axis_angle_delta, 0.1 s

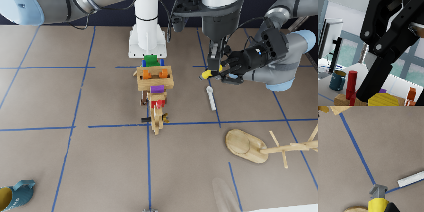R 544 206 399, 15 32 -94, -91 42 0, 42. L 538 206 357, 24 -95 -19, -91 -29 29, 22. Camera 807 5 703, -41 7 -91, 6 100 5

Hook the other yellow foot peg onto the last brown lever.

right position: 0.0 0.0 0.0; rotation: -0.52 -0.70 -0.50 0.1; gripper: 0.2
left position: 0.0 0.0 0.0; gripper: 0.0
